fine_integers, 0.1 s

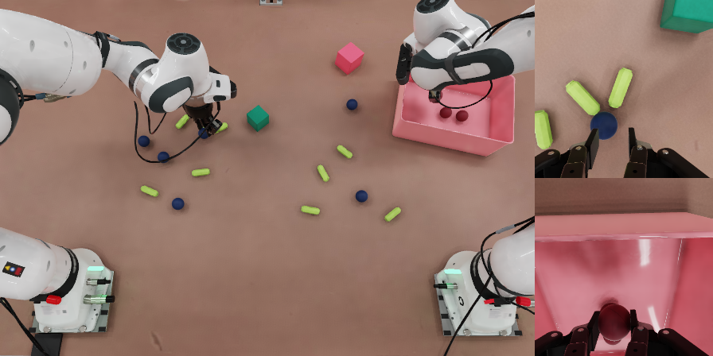R 527 -489 89, -7 -40 -92, 97 -23 3, 35. L 424 202 59, -3 2 -100, -63 -77 1, 35. Camera -107 9 1032, 36 1 -93, 1 -100 0
52672,-48927,8881,22269,17440,-4393,3505,42438,20185,5879,-29522,10544,615,3483

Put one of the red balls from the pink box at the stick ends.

51569,-47690,13577,22149,18195,-4495,5,40620,21606,7738,-30260,8335,649,3461
